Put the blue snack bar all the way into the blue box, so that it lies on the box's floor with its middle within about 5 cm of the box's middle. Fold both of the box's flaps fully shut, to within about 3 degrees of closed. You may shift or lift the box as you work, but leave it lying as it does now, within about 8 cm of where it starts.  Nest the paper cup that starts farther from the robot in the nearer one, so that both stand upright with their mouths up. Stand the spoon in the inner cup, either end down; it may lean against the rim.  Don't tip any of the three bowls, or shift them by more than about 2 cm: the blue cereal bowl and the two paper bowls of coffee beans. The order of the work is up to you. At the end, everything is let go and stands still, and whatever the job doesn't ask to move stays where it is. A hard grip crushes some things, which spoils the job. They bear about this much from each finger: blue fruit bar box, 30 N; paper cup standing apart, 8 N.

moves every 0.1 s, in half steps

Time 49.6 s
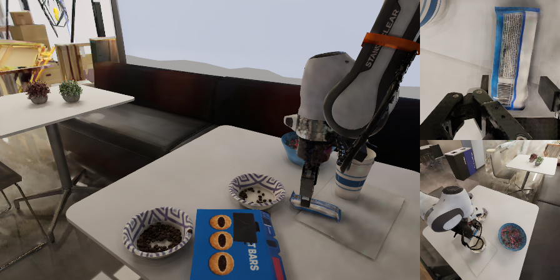C524 R559605391501600498455499410061e603444350

R485536511
R487524511
R489516511
R491514511
R492514506
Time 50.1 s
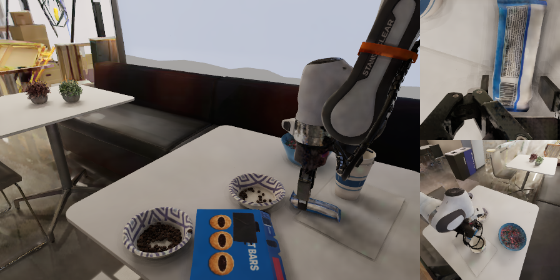C524 R558607392501600499455500411061e602446352

R494512504
R496508502
hold
hold
hold
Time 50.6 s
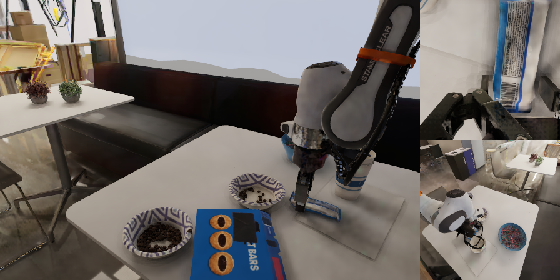C524 R557609392500600500455500411061e601448353

R502496500
R502496498
R502496498
R502496498
R502496498
R502496498
R502496498
R502496498500500500460
R502496498500500500460
R502496498500500500460
R502496498500500500460
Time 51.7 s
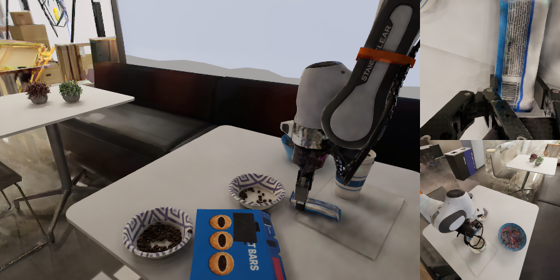C524 R557609393500600500455500411043e601448353

R504498498500500500460
R504498498500500500460
R504498498500500500460
hold
hold
